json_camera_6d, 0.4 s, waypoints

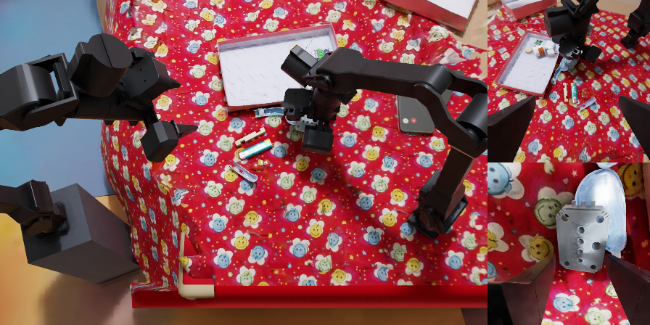R 171 -89 997, 2 30 95, 19 -94 29, 50. L -104 -95 732, 71 -3 70, 38 86 -35, 86. Camera 934, -2 -35 -94
{"right": {"position": [0.171, -0.089, 0.997], "rotation": [-0.981, -0.179, 0.077, 0.194, -0.937, 0.290], "gripper": 0.050}, "left": {"position": [-0.104, -0.095, 0.732], "rotation": [0.589, -0.514, -0.624, 0.378, 0.857, -0.350], "gripper": 0.086}}

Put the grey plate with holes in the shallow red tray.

{"right": {"position": [0.171, -0.087, 1.002], "rotation": [-0.982, -0.173, 0.079, 0.188, -0.937, 0.294], "gripper": 0.047}, "left": {"position": [-0.104, -0.095, 0.732], "rotation": [0.587, -0.515, -0.625, 0.378, 0.857, -0.351], "gripper": 0.086}}
